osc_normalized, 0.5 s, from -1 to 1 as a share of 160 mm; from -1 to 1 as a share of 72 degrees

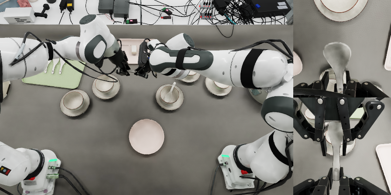R 445 16 213, 5 61 -79, 100 -8 0, 16. L 446 66 224, -8 -36 -93, 99 -9 -6, 36. Camera -52 2 1039, 39 -4 -92, -3 -100 3

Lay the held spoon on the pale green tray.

[-0.002, 0.000, -0.001, 0.000, 0.000, 0.000, 1.00, 0.000, -0.001, -0.002, 0.000, 0.000, 0.000, 0.19]
